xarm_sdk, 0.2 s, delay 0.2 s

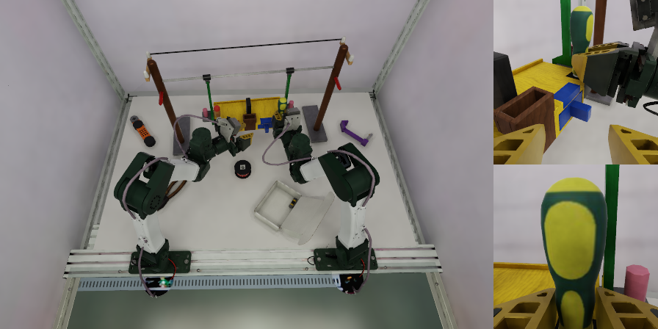R 478 -114 182, 97 21 13, 22 -97 -4, 24. L 405 11 175, 54 -84 -5, -84 -54 0, 43. Camera -172 10 950, 50 0 -87, -1 -100 -1
right.set_servo_cartesian([477.7, -114.3, 181.8, -15.2, -82.2, -152.2])
right.set_gripper_position(217)
left.set_servo_cartesian([405.3, 11.5, 175.2, 178.6, -87.2, -55.8])
left.set_gripper_position(396)

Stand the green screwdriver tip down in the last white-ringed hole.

right.set_servo_cartesian([477.7, -114.5, 180.5, -12.6, -82.4, -154.8])
right.set_gripper_position(424)
left.set_servo_cartesian([394.6, 19.6, 175.8, 173.2, -86.1, -50.3])
left.set_gripper_position(405)
